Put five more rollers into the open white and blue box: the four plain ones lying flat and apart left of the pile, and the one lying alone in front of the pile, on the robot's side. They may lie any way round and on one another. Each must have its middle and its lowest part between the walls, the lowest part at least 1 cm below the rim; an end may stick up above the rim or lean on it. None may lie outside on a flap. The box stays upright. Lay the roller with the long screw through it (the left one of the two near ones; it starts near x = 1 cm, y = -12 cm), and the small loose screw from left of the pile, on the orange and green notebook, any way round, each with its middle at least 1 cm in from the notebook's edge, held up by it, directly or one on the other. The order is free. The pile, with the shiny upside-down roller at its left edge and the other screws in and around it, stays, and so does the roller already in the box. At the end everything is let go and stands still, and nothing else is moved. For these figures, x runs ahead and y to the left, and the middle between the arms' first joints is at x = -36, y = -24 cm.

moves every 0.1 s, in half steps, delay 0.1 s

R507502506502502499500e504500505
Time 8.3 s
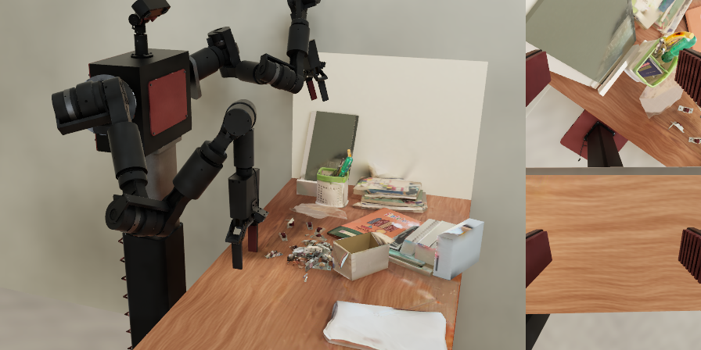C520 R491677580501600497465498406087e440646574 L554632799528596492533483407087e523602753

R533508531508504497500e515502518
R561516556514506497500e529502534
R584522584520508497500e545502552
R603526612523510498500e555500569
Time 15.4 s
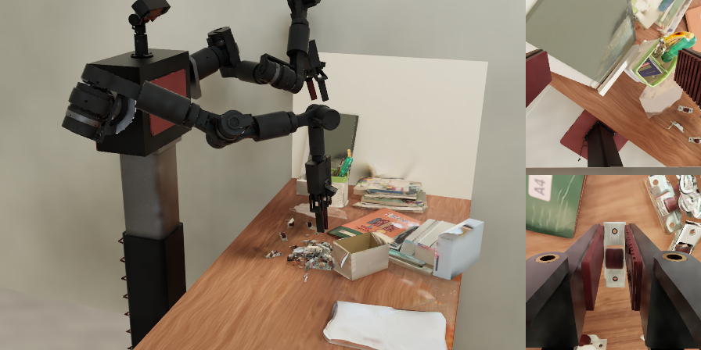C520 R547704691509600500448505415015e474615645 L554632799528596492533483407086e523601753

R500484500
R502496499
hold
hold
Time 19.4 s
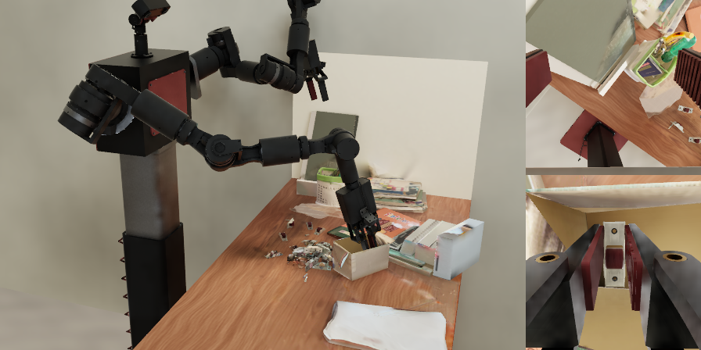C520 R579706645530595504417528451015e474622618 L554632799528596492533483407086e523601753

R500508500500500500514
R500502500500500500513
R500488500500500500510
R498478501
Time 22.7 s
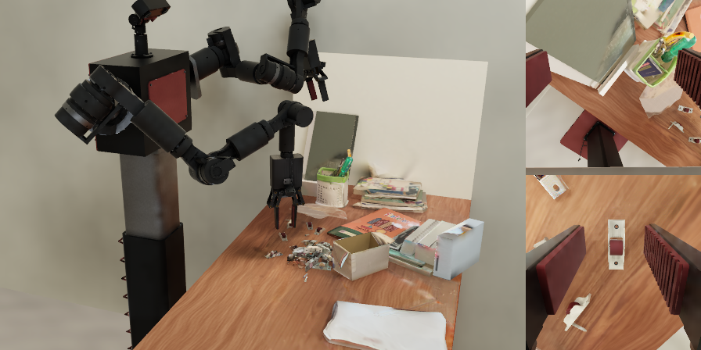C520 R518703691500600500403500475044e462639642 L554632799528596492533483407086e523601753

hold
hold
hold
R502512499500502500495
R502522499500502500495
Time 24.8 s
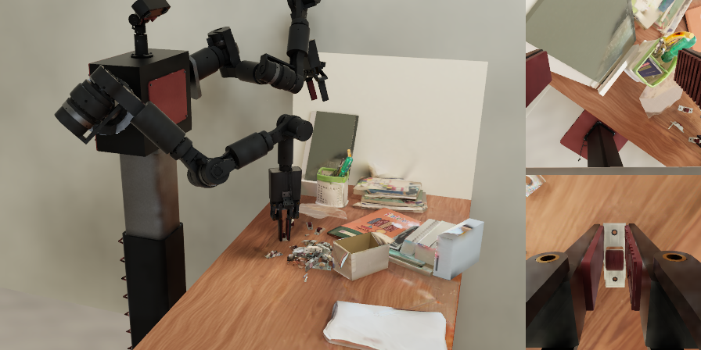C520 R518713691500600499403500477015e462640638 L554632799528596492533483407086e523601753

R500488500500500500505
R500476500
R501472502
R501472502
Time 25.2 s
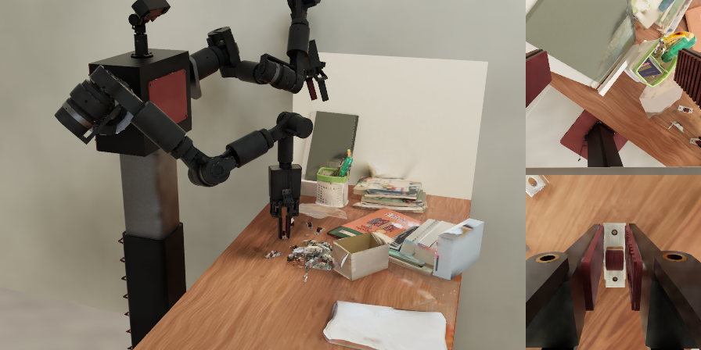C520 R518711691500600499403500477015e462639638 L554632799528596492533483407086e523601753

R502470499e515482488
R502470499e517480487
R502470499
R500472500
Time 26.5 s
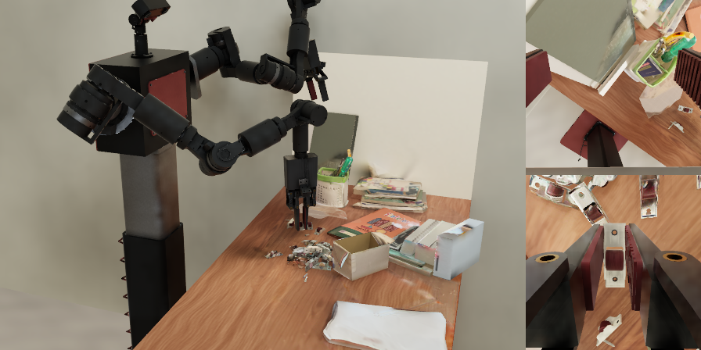C520 R535699680505600500404505471015e471628631 L554632799528596492533483407086e523601753

R680420345502496476500e538412431
R658412349503498478500e530414438
R622418372501500480500e520426450
R572444418502502487500e509454467
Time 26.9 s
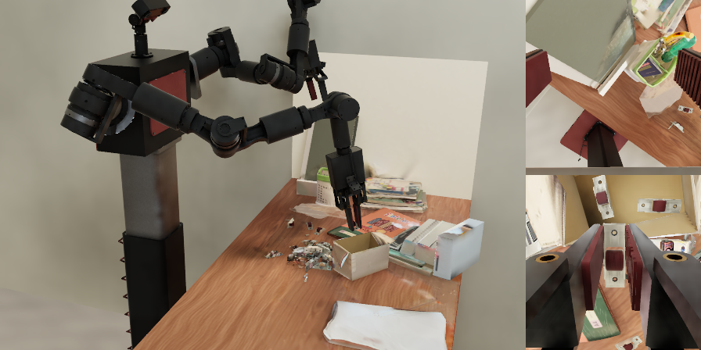C520 R572682646523597502408522466015e478611618 L554632799528596492533483407086e523601753

R528476466e503482486
R504496494
hold
hold
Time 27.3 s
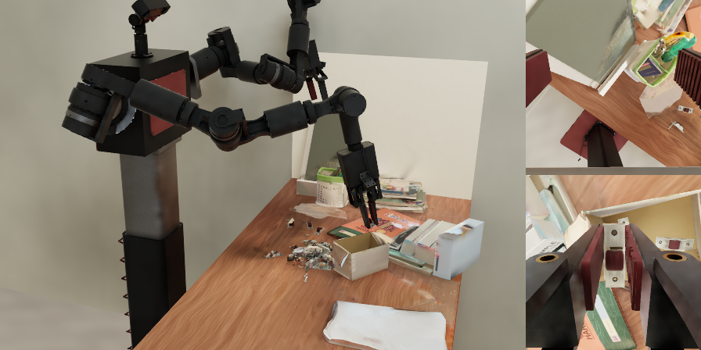C520 R576679642525597502409524467015e479607615 L554632799528596492533483407086e523601753

hold
R500510500500496500500
R498522501498492501500
R498526501498490501500
R499526503497490499500
R498526501497492499500
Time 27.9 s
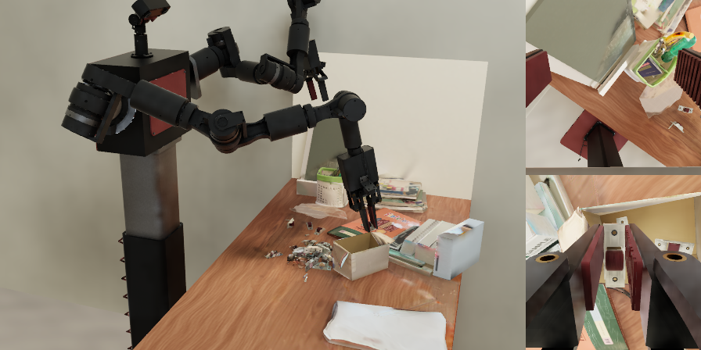C520 R576682642525597502411524461015e479608615 L554632799528596492533483407086e523601753

R496528501498490501500
R499526503498490501500
R499526503497492499500
R498526501497492499500
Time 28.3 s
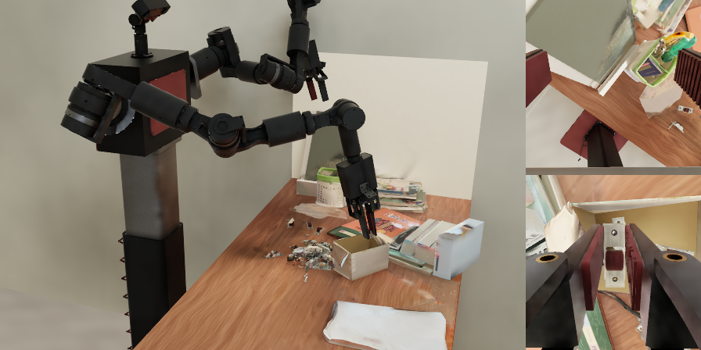C520 R575689642525597502414523454015e478611615 L554632799528596492533483407086e523601753

R498526501498492501500
R498526501
R498526501
R500528500
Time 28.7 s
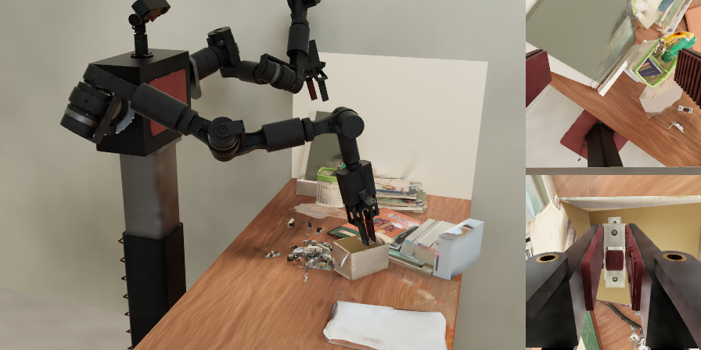C520 R575694643525597503416523450015e477614615 L554632799528596492533483407086e523601753

R500528500
R498526501
R498526501
R499526498
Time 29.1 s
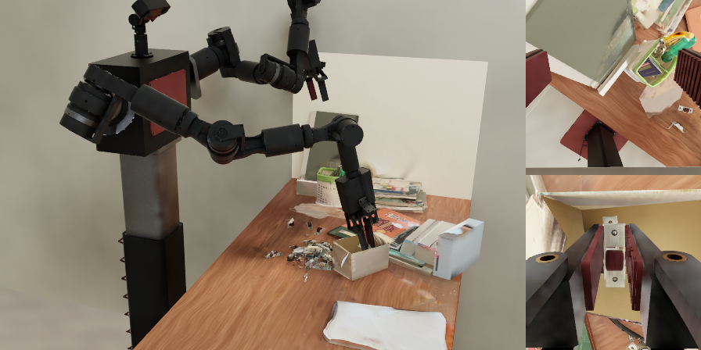C520 R575698643525597503416523450015e477615615 L554632799528596492533483407086e523601753

R499526498
R500526500
R500526500
R498522501
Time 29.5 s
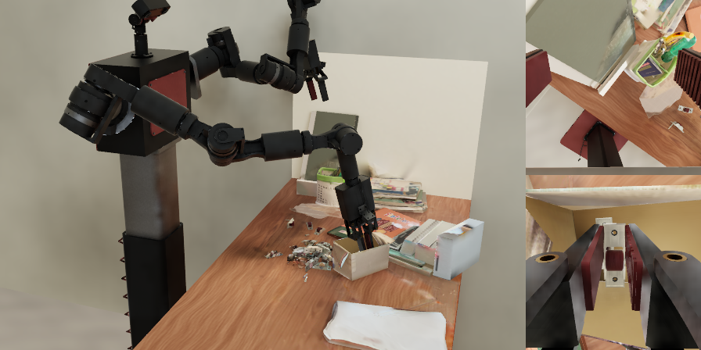C520 R575704643525597503416523450015e476617616 L554632799528596492533483407086e523601753

R498518501
R500508500500500500514
R499502498500500500513
R500488500500500500510
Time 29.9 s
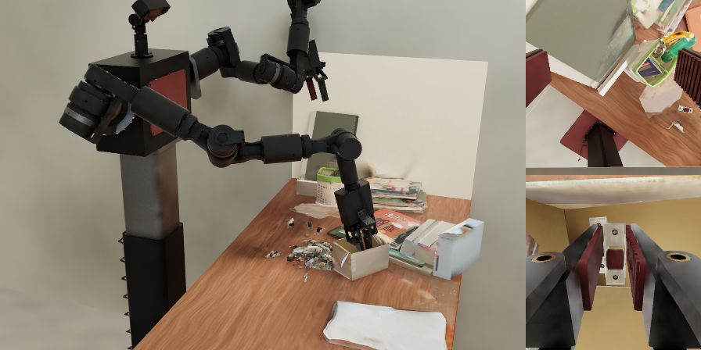C520 R575707643525597503416523450024e476618617 L554632799528596492533483407086e523601753

R499480503
R499474504
R499472503
R499472503502508499500
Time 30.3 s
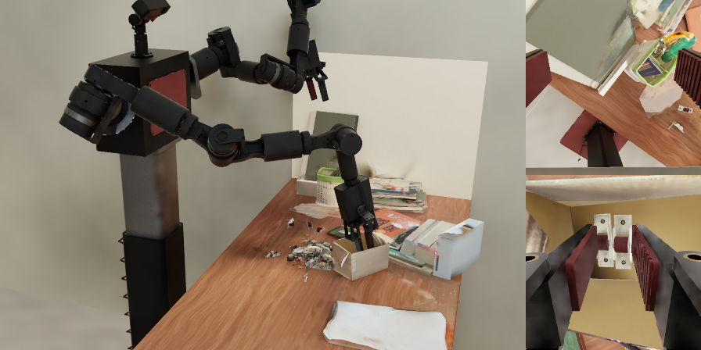C520 R574702644525597503416523450026e476617616 L554632799528596492533483407086e523601753

R501474502504516499500
R499474503504516501500
R499474503504516501500
R501472502504518501500
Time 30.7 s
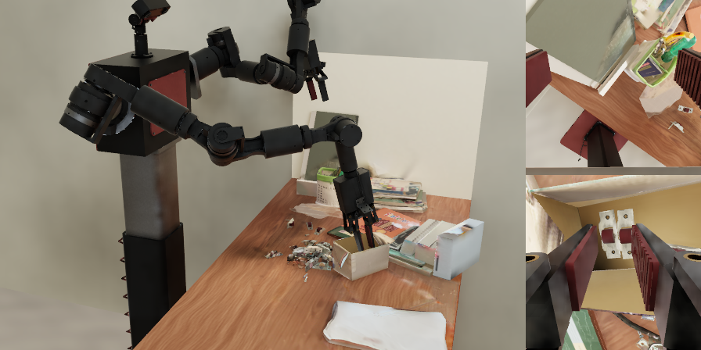C520 R574698645525597503411524461026e476616615 L554632799528596492533483407086e523601753

R499472503504518501500
R499472503504516501500
R499474503504516501500
R501474502504518501520
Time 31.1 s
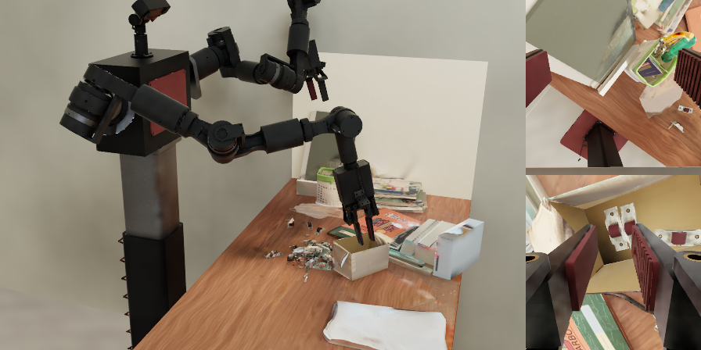C520 R574692645525597503407525474026e477615616 L554632799528596492533483407086e523601753

R501472502504516501520
R499472503504516501514
R499472504504518499500
R501484502502510499500
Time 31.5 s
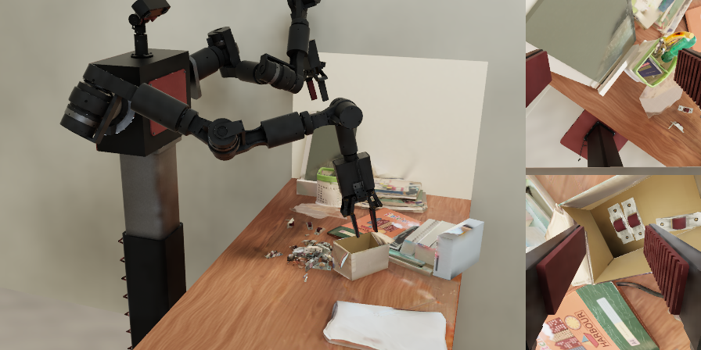C520 R574685646525597503404525490044e477613616 L554632799528596492533483407086e523601753

R500496500
hold
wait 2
R490510531501500502500e500502517
R460536613505500509500e499508556
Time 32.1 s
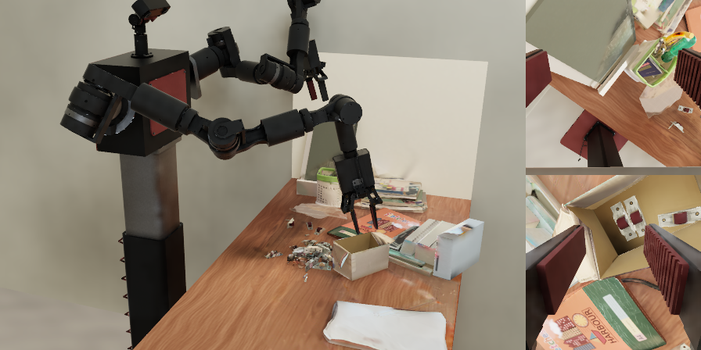C520 R573685648525597503404525492044e477613620 L554632799528596492533483407086e523601753

R419562704510498516500e494514600
R382570758511494519500e484516630
R359564760509494520500e473512636
R363548718506494517500e468506616
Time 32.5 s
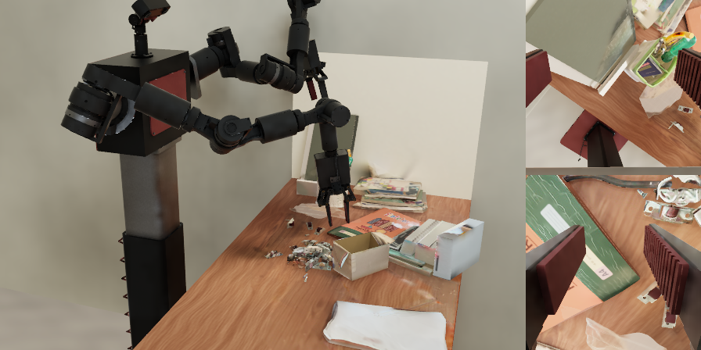C520 R551699695512599510401513493044e475615638 L554632799528596492533483407086e523601753

R404528639504494511500e476502575
R459510556e489502529
R491502512
hold
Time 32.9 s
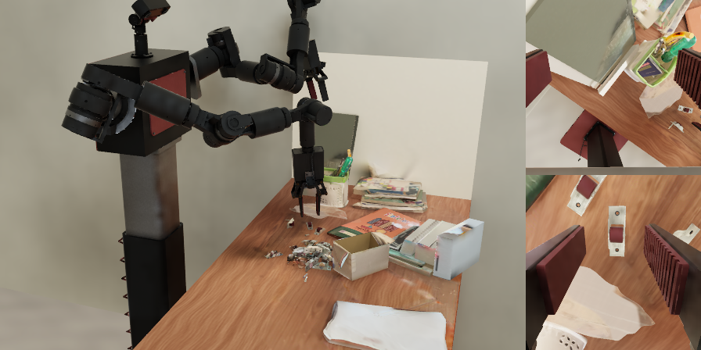C520 R539702713507599512401508491044e472616650 L554632799528596492533483407086e523601753

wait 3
R502508499500502500495
R502516499500502500495
R500520500500502500495
R500520500500502500490
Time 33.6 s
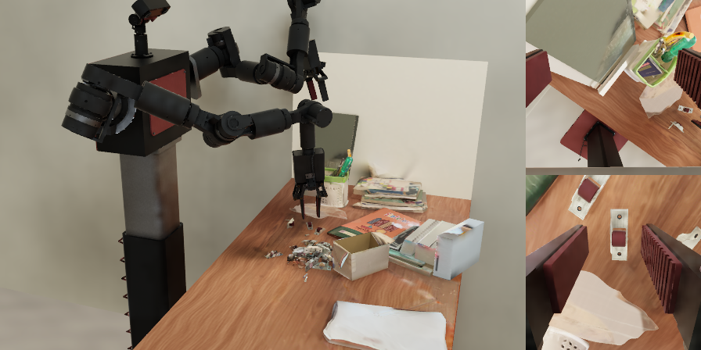C520 R540704712507599512401508492040e471616651 L554632799528596492533483407086e523601753

R499520498500500500495
R500520500500500500490
R500522500500500500495
R500524500500500500495
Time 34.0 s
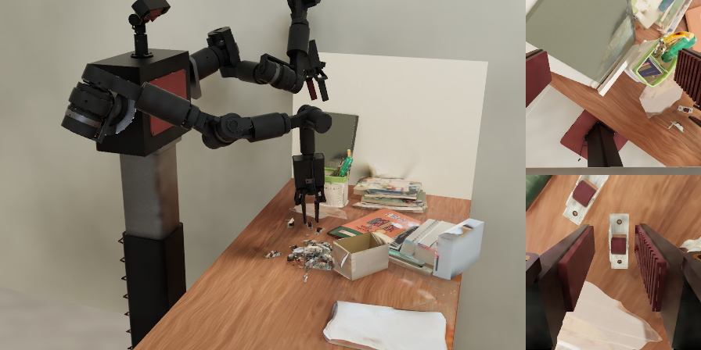C520 R540709712508599512401509493027e471617651 L554632799528596492533483407086e523601753

R499520498e503492501
R498516501e504490499
R500510500
R499508498
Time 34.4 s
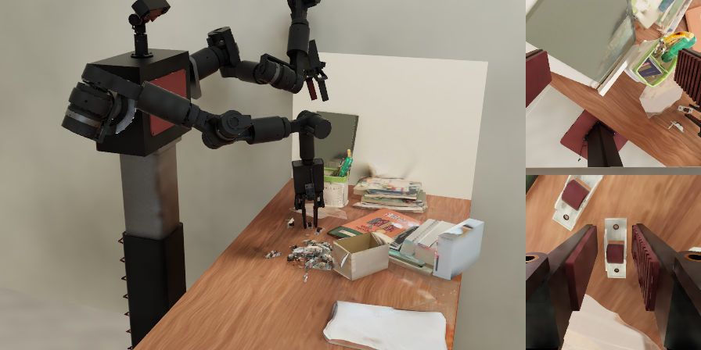C520 R540712712508599512401508493026e471617651 L554632799528596492533483407086e523601753

R500504500500500500495
R500500500500500500495
R500500500500500500490
R500500500500500500490
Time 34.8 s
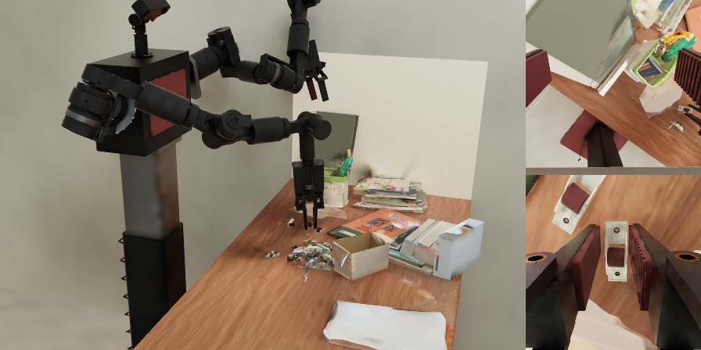C520 R540713712508599512401508493020e471617651 L554632799528596492533483407086e523601753

R500500500500500500491
R500500500500500500492
R500500500500500500495
R500500500500500500495
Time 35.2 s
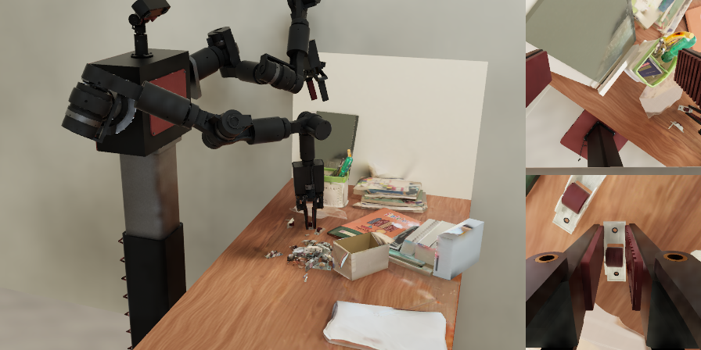C520 R540713712508599512401508493015e471617651 L554632799528596492533483407086e523601753

R500488500500500500505
R500476500
R500472500
R502472499
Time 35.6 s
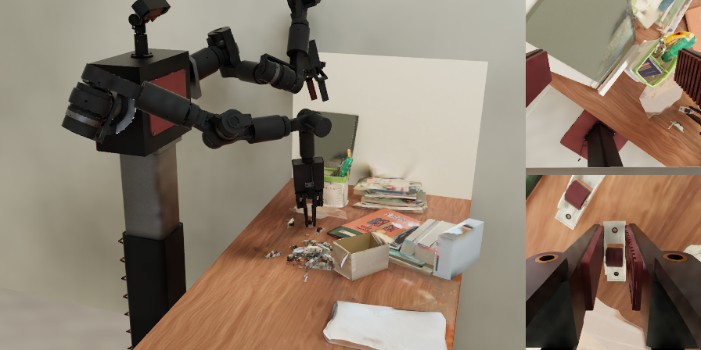C520 R540710712507599512401508493015e471616650 L554632799528596492533483407086e523601753

R502472499
R501472502
R501470502
R502470499
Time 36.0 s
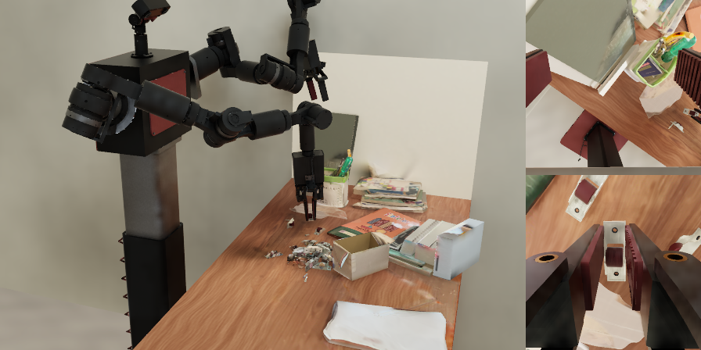C520 R540704712508599512401508493015e472615649 L554632799528596492533483407086e523601753

R502484499e507484495
R502496499e504488499
hold
hold
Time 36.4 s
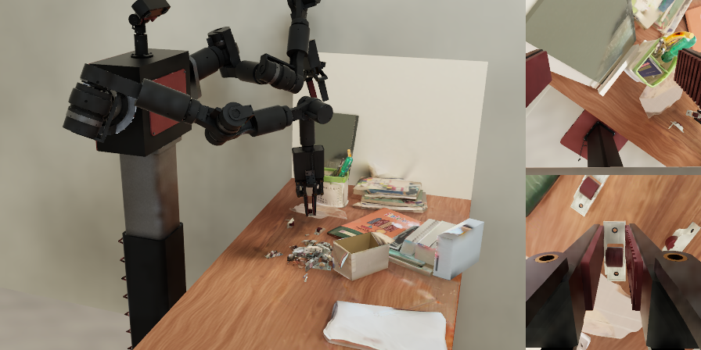C520 R540701712507599512401508493015e473613648 L554632799528596492533483407086e523601753

hold
R519492472e507496489
R566476395496498495500e518492451
R613454303492498490500e529486404
R631434235489500487500e529480375
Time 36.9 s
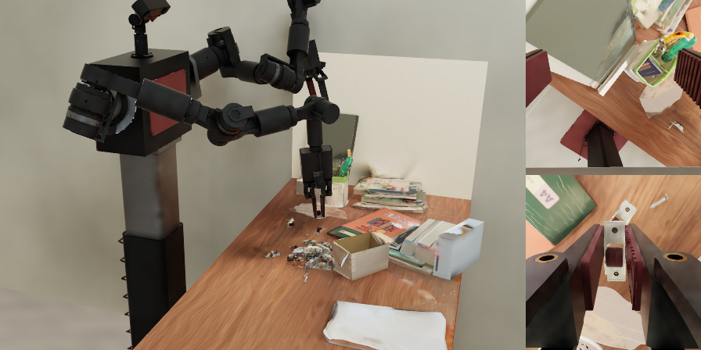C520 R552696692511599510401512489015e476611638 L554632799528596492533483407086e523601753

R616422213489502487500e521478365
R584422241489502487500e510478381
R547446327493502492500e502484423
R517478430e500490472
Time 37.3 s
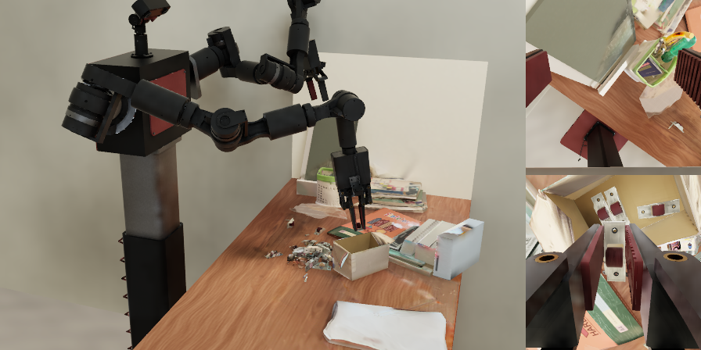C520 R570682641519598502403519486015e479608617 L554632799528596492533483407086e523601753

R503496486
hold
hold
hold
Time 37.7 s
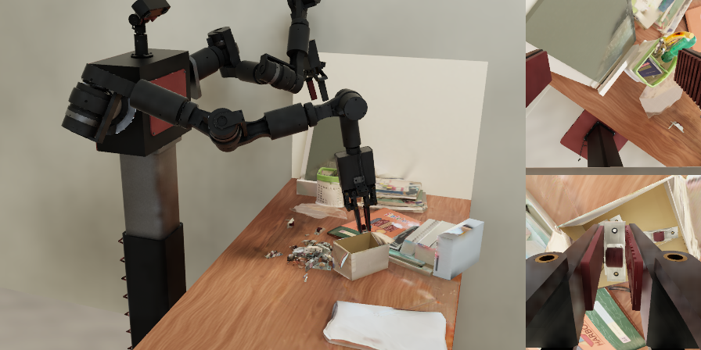C520 R571681639519598502403519487015e479607614 L554632799528596492533483407086e523601753

R498512501497490499500
R498522501496478499500
R498528501494474500500
R498528501494476500500
R498528501496476499500
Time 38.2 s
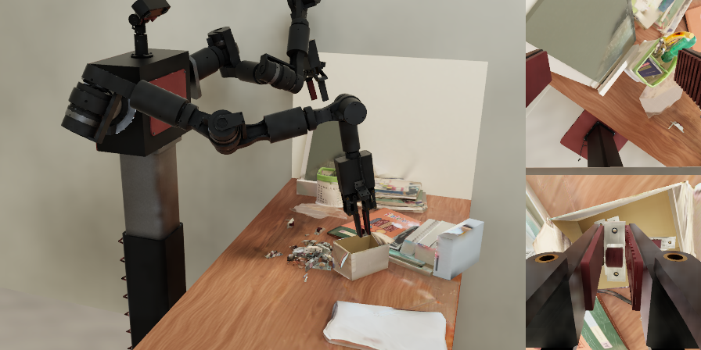C520 R570685640519598501406518471015e478609614 L554632799528596492533483407086e523601753

R498526501496474499500
R498528501496476499500
R498528501496480499500
R498528501498490501500
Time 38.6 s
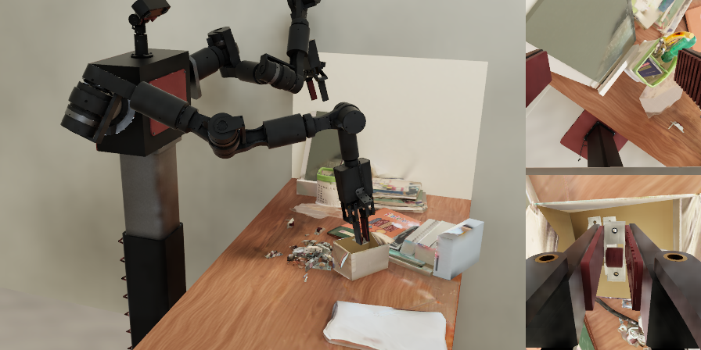C520 R570691640519598501414517453015e478611614 L554632799528596492533483407086e523601753

R500528500
R500528500
R498528501
R498528501
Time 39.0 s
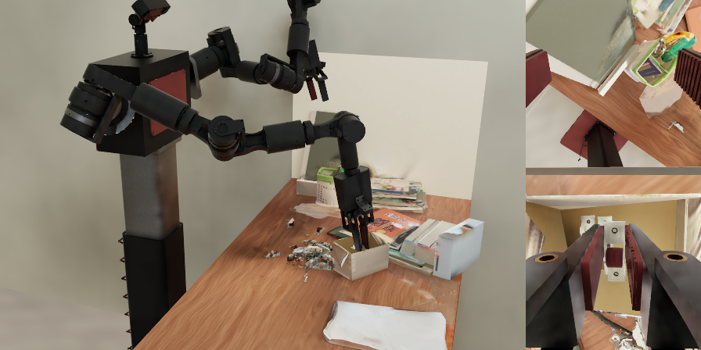C520 R570697640519598502415517451015e477613615 L554632799528596492533483407086e523601753

R500528500
R500528500
R499528498
R500522500
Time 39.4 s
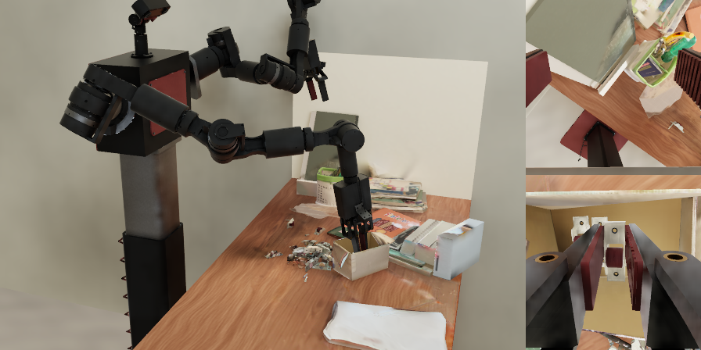C520 R570702640519598502415517451015e477615615 L554632799528596492533483407086e523601753

R500516500
R498508501500500500514
R500502500500500500513
R500490500500500500510
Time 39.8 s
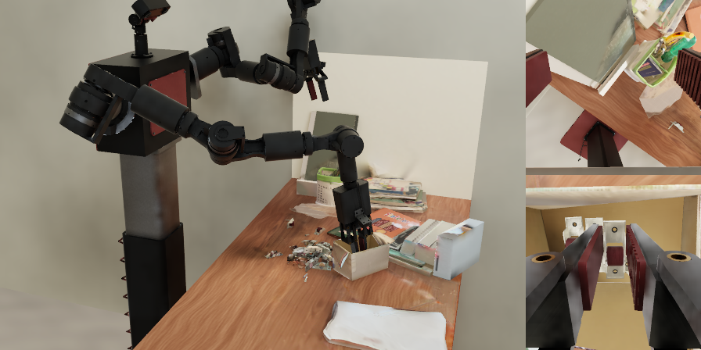C520 R570705640518598502415517451021e476616616 L554632799528596492533483407086e523601753

R498478501
R499474503
R501474502
R501474502497490499500
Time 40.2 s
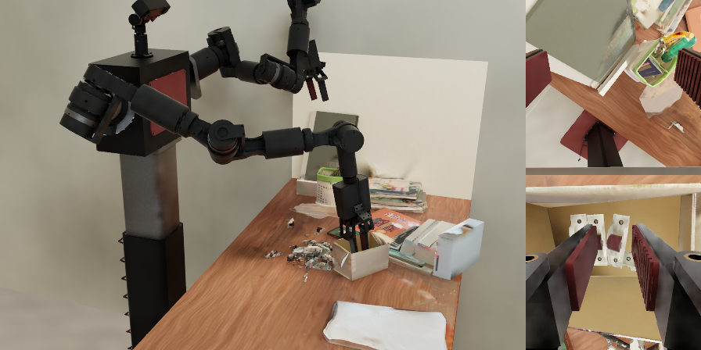C520 R570701640518598502415517450026e477615615 L554632799528596492533483407086e523601753

R499472503496480499500
R499472503496478499500
R501472502496478499500
R500474500496478499500
